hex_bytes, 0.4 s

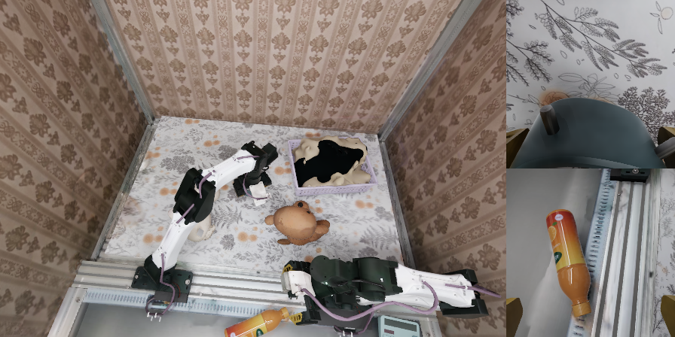R 112 769 77, -70 70 -15, -12 10 99, 95. L 8 908 476, -3 100 -1, -91 -3 -41, 86. Camera 962, 1 84 54, 100 -1 0

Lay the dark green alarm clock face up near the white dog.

6E26DC9359056826B502C7F37EE8D280080080087C
